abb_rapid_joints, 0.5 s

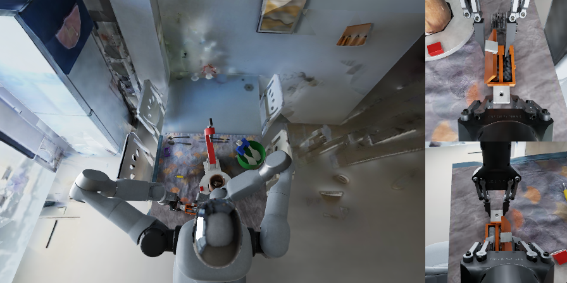R joints 22 77 -98 120 94 -23 28, 236 125 68, 7 51 -86, 99 -14 1, 32. L joints 136 30 -44 -121 -38 11 17, 235 195 18, -5 -40 -91, -99 13 -1, 30. Camera -87 26 1425, 50 -1 -87, 3 -100 2
T_ROB_R: MoveAbsJ [21.6,76.7,-97.9,120.3,94.3,-22.8,28.0], vmax, fine, tool0;
T_ROB_R: g_MoveTo 32.5;
T_ROB_L: MoveAbsJ [136.3,29.9,-44.2,-121.2,-37.5,10.6,17.0], vmax, fine, tool0;
T_ROB_L: g_MoveTo 30.0;

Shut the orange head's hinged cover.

T_ROB_R: MoveAbsJ [15.6,77.9,-98.8,119.8,91.5,-22.5,32.0], vmax, fine, tool0;
T_ROB_R: g_MoveTo 32.2;
T_ROB_L: g_MoveTo 0.0;
